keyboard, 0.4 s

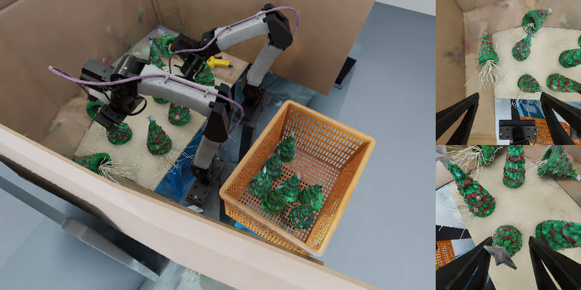R -175 808 764, -58 76 -30, -47 -1 88, 52. L -308 667 524, -39 90 21, 45 -1 89, 90. Camera 968, 0 85 53, 100 0 0

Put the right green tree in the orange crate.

R> w1 x5
